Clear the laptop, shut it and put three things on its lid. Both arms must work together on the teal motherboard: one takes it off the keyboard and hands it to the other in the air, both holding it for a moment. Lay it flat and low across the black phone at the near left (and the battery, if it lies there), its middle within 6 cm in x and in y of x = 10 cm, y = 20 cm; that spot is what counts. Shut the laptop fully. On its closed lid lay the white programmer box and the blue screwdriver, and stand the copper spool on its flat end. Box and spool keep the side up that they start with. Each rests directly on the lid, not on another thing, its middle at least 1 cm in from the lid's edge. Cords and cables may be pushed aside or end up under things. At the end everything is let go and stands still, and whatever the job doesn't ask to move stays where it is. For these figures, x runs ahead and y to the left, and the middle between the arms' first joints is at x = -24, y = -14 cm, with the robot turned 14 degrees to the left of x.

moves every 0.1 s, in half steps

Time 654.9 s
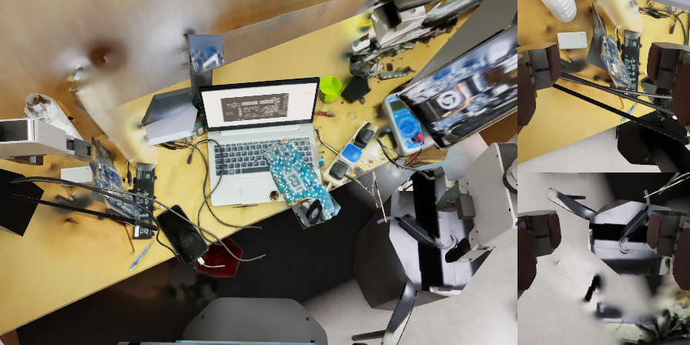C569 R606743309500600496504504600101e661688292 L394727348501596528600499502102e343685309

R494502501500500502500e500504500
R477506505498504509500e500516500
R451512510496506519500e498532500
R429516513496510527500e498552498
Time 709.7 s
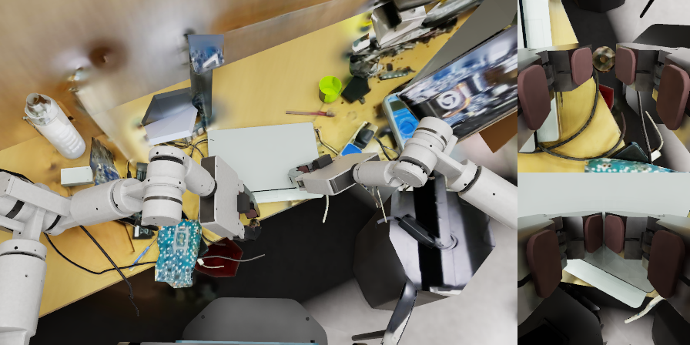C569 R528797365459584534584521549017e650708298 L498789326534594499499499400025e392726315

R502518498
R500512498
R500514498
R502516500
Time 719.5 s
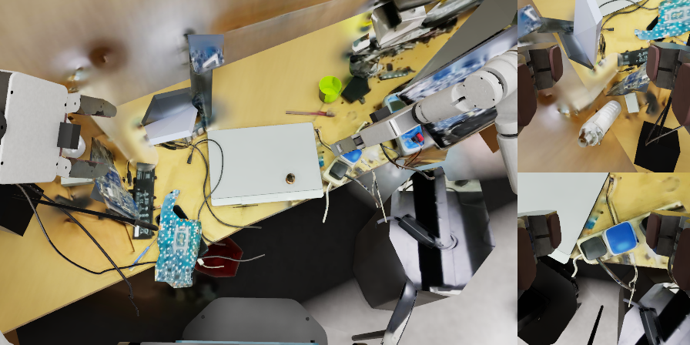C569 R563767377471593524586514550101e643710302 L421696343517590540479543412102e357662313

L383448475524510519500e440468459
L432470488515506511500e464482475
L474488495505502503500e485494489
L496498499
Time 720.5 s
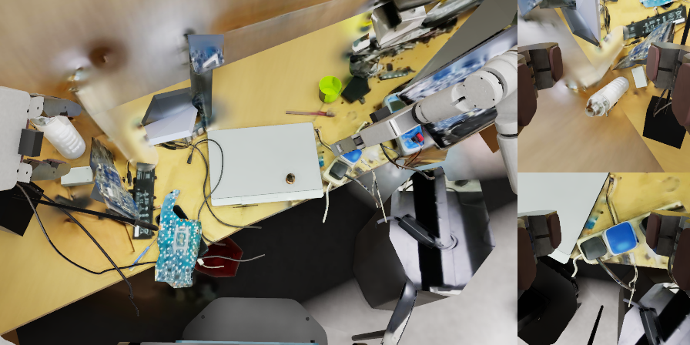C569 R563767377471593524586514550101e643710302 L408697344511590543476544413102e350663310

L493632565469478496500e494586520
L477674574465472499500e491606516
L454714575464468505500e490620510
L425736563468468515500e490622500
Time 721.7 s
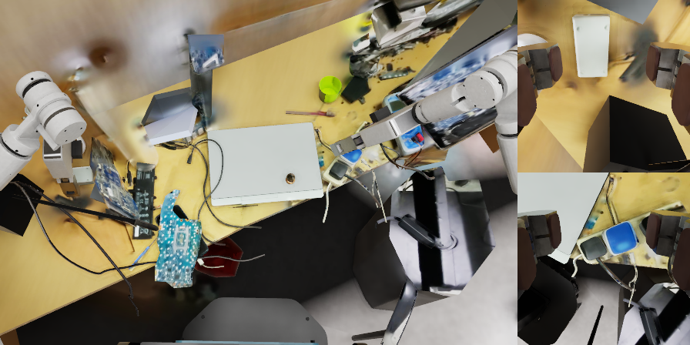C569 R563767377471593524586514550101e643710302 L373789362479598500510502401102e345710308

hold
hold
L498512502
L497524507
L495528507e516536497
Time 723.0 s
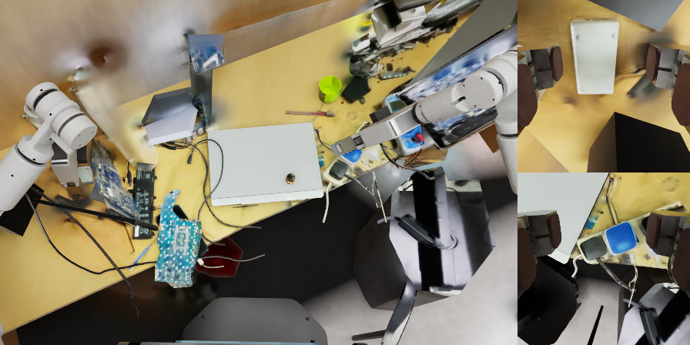C569 R563767377471593524586514550101e643710302 L372801364479598501510503401102e350723305

L498508500e514520497
L500508500e515524495
L503510495500498500460
L502504498500500500460
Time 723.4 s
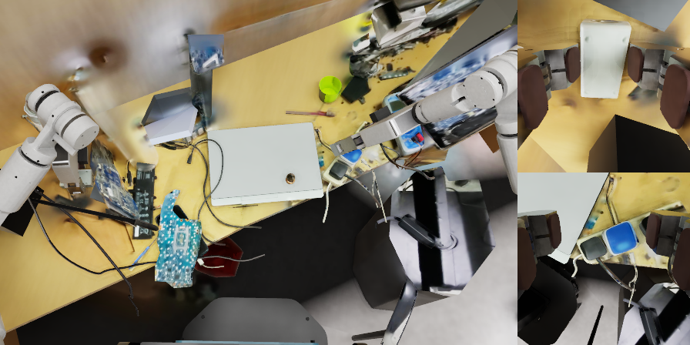C569 R563767377471593524586514550101e643710302 L372802365479598501511503401060e351726304

L502504500500500500483
L500504500500500500488
L500504500
L500504500500500500508e510512498
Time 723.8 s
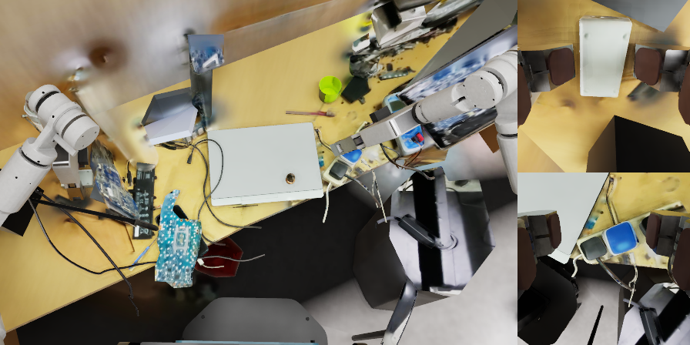C569 R563767377471593524586514550101e643710302 L372803365479598501511503401049e352727304

Le512514498
hold
L502488498500500500510
L500476500
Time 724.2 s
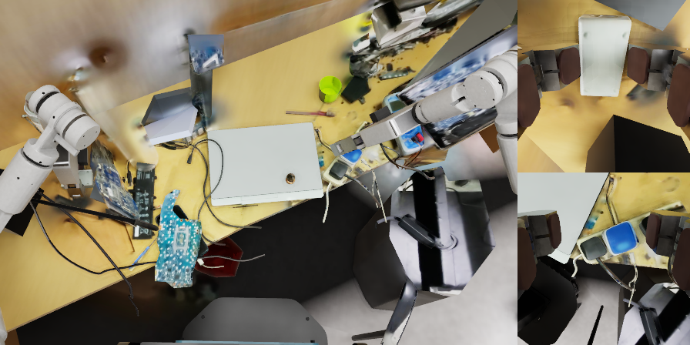C569 R563767377471593524586514550101e643710302 L372802364479598501511503401046e353728304

L500482500
L500480502
L500476500
L502472502
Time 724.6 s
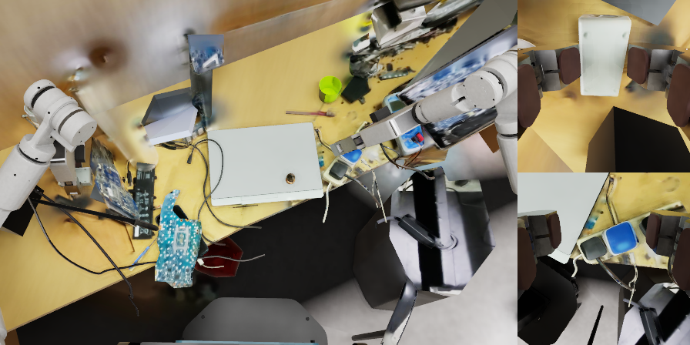C569 R563767377471593524586514550101e643710302 L372797364479598501511503401046e353726305

L502478502
L500492502
hold
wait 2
L502490500500506500500e498492502
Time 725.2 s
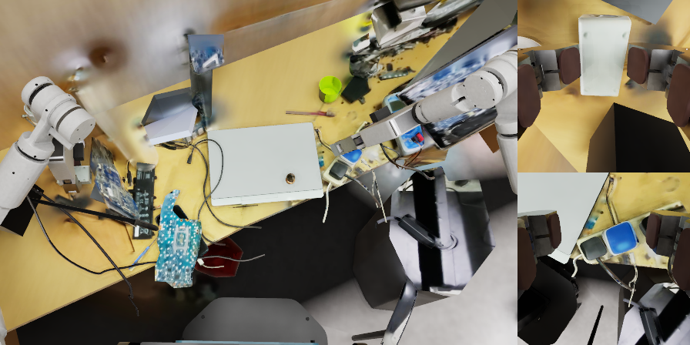C569 R563767377471593524586514550101e643710302 L372795364479598501510503401046e353724306

L506462499498518500500e491474508
L508428498496536501500e483448516
L503400493495550503500e475428516
L495380485495560505500e470414514
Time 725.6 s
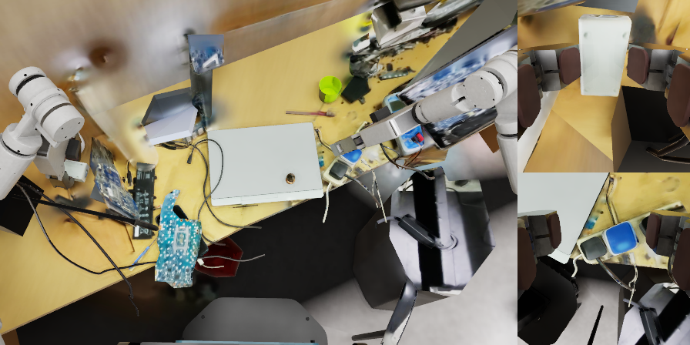C569 R563767377471593524586514550101e643710302 L374779362479598503479499402046e350712309

L486374472491568508500e465406507
L469372461489568515500e464398501
L460378453490566519500e466400495
L453392451490560519500e467412489
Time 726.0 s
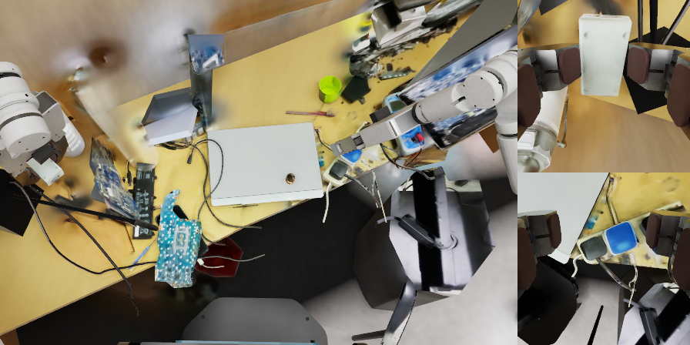C569 R563767377471593524586514550101e643710302 L367753352471595507434485426046e343693309

L454414454487550517500e472428485
L462436467491536514500e481444488
L477462480496520509500e490468492
L491484494499508504500e497488496
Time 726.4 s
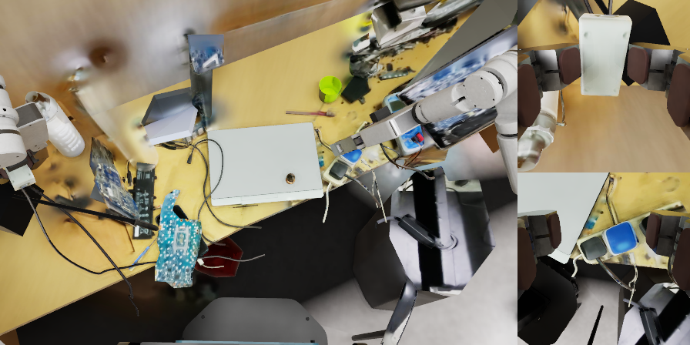C569 R563767377471593524586514550101e643710302 L360742346464593509421475444046e339683307

hold
hold
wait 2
L513504503498506500500e508500507
L548512513494520501500e529498521
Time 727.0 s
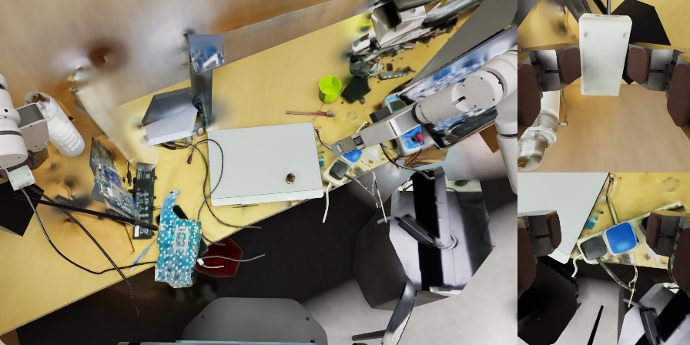C569 R563767377471593524586514550101e643710302 L362742347464593510419474448046e341682308

L596524521491540504500e559498539
L639536520485558505500e588500551
L673550509481572506500e612504556
L700564489479580506500e632510554
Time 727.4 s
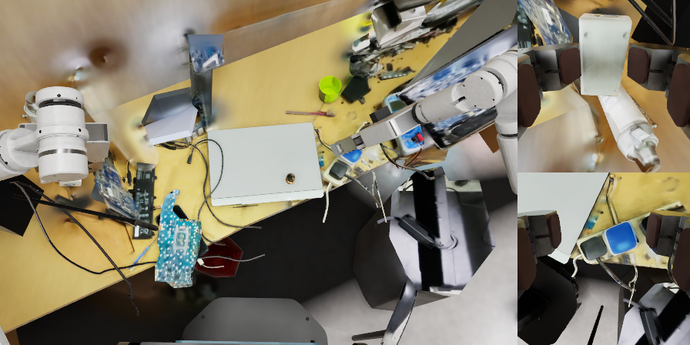C569 R563767377471593524586514550101e643710302 L394750350466593515406467493046e360683318

L711574464477586507500e647516547
L706578439475586507500e648522534
L693578417475582505500e645526521
L672572403477574505500e635528509
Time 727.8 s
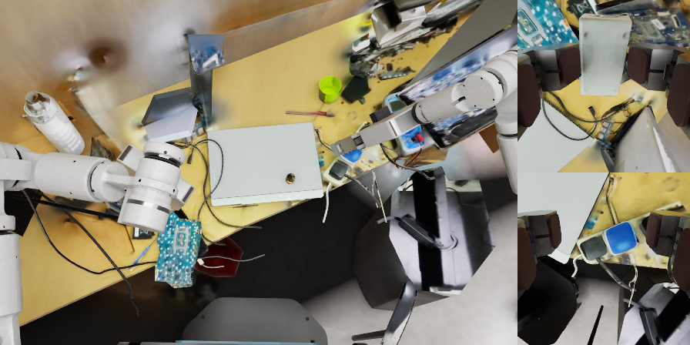C569 R563767377471593524586514550101e643710302 L437767336472595517424467556046e390687324

L639564402480564504500e616526498
L601548418484548503500e587520494
L557528449492528502500e552512493
L520510479498510500500e518506498
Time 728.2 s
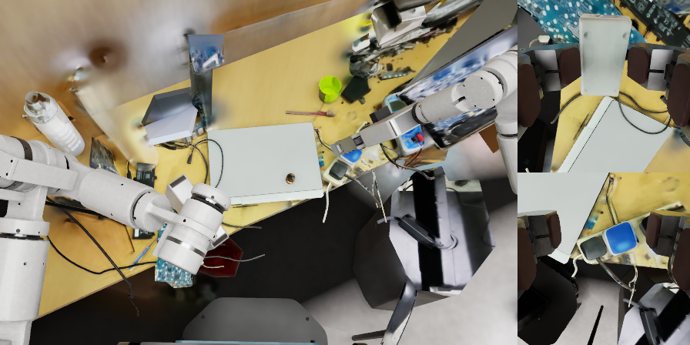C569 R563767377471593524586514550101e643710302 L455775322476596516444473578046e406690324

L503502495
hold
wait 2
L517504503497498496500e502504500
L559516510495494485500e506516499
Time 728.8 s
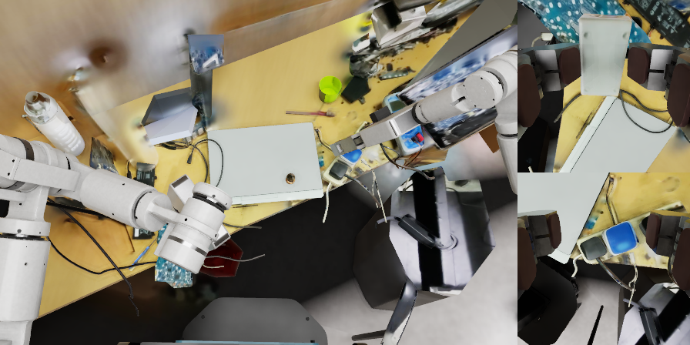C569 R563767377471593524586514550101e643710302 L459776322478596515443475578046e407692323

L608528527493486475500e511532496
L642536552491480467500e521544492
L650540581493478465500e522552489
L633542607499478467500e522552487
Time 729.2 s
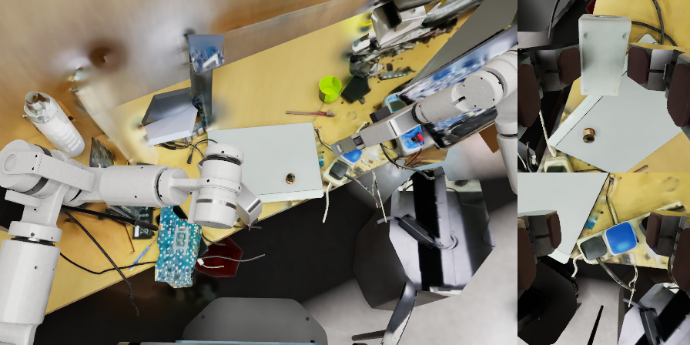C569 R563767377471593524586514550101e643710302 L488784337501600509429494570046e411700322

L604544625504476473500e519552486
L571544626506478478500e518548486
L540538606505484487500e514536489
L517526560503490493500e509522492
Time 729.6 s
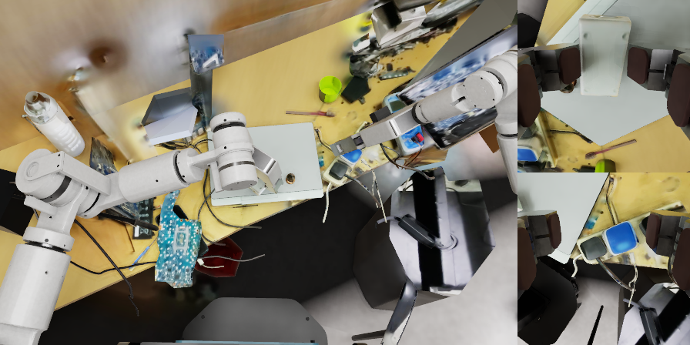C569 R563767377471593524586514550101e643710302 L502792361514598514420503559046e415709319

L503510522e500510498
hold
hold
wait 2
L501510506
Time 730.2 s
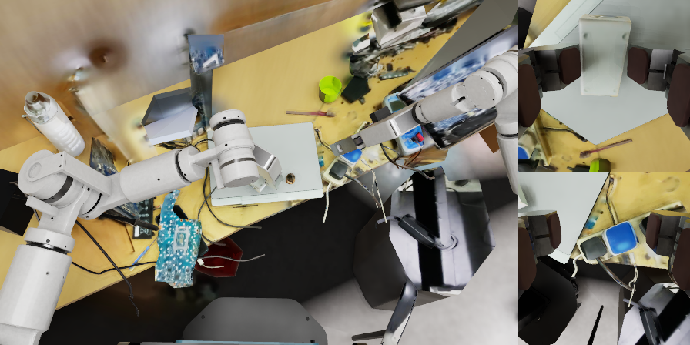C569 R563767377471593524586514550101e643710302 L503793362514598515419503559046e415710319

L504522511
L504524509e517536484
L501520506e520544479
L503518493
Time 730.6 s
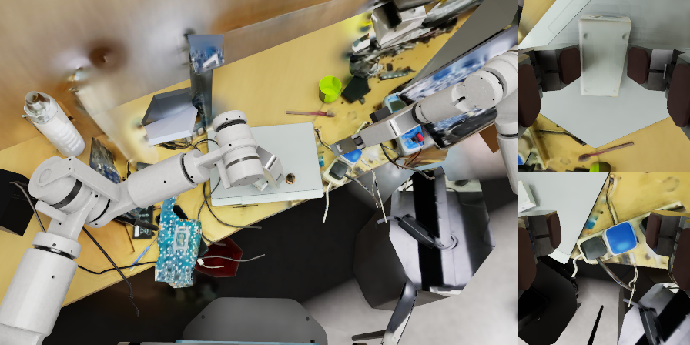C569 R563767377471593524586514550101e643710302 L504797364514598515419503559046e418715316

L501510496
hold
L500500500500500500517e514524487
L500498500502500500517e517526484
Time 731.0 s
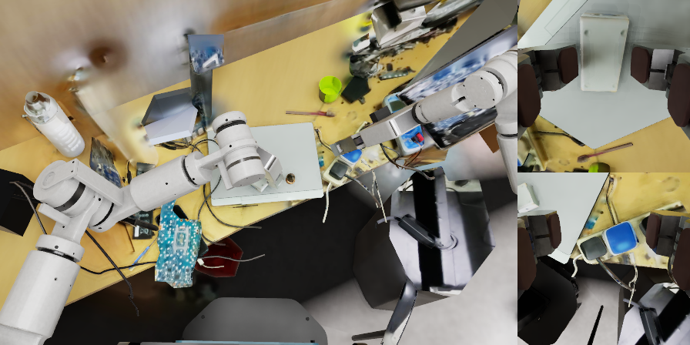C569 R563767377471593524586514550101e643710302 L503798364514598515419503559059e419718315

L504500497500500500517
L500498500500500500516
L498492502
L498490500
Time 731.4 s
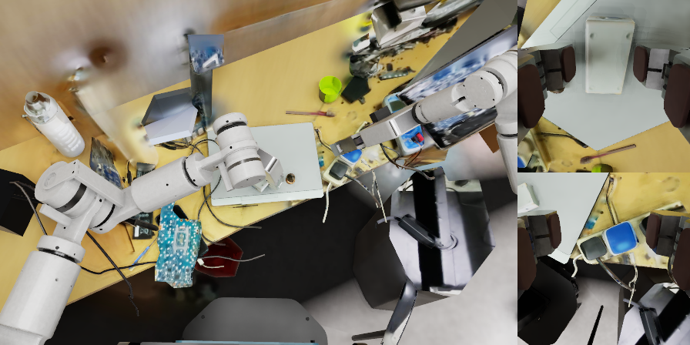C569 R563767377471593524586514550101e643710302 L504797363515598515419503559072e420719315

L500482500e517506492
L500476500e519502492
L500474500
L498472500
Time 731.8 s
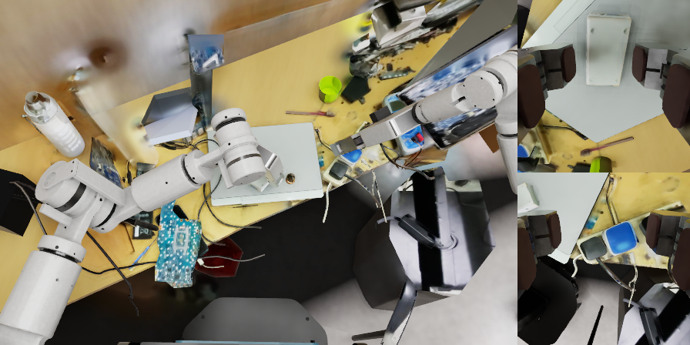C569 R563767377471593524586514550101e643710302 L504792364515598515419503559073e421717315

L498470502
L498472502500500500530
L498470500500500500528
L500478500500500500509
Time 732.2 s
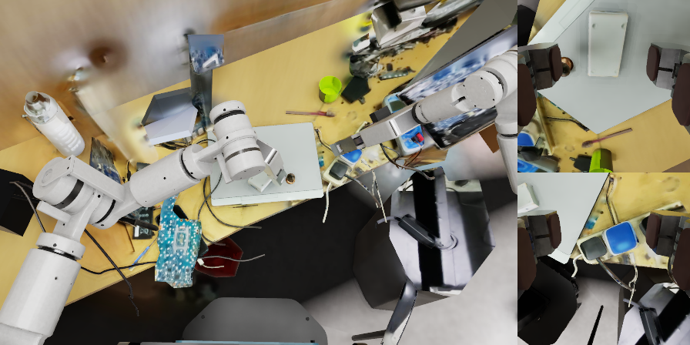C569 R563767377471593524586514550101e643710302 L504787364515598515419503559102e422714316

L500482500
L498478500
L498486502
L498496500
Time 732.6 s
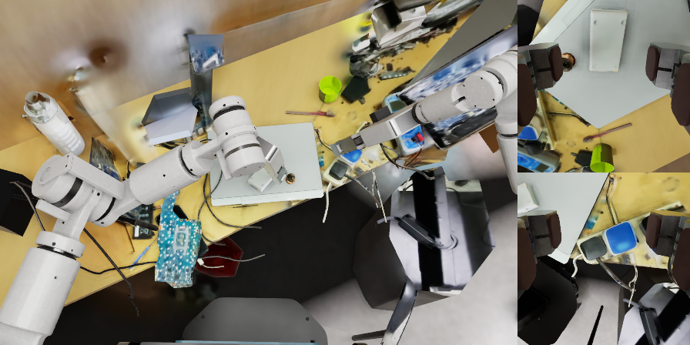C569 R563767377471593524586514550101e643710302 L504783364515598515419503559101e422712316

hold
hold
L505498485495498497500e503508495
L518490439483496487500e491518496
L531474385468492476500e473530497
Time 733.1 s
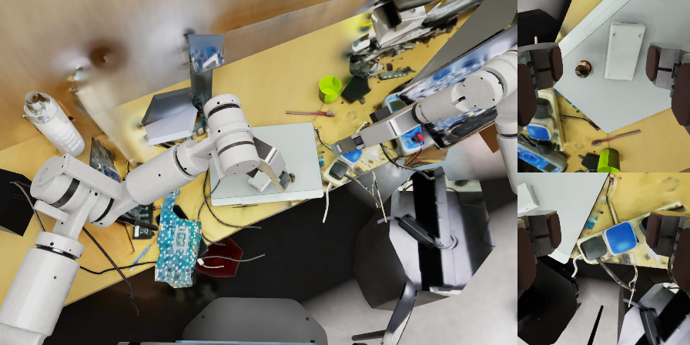C569 R563767377471593524586514550101e643710302 L507781354521598506419514556101e420714316

L530448351457490468500e460540496
L516414331449490464500e449550492
L488386333449490464500e440556488
L454374350456490466500e434558485
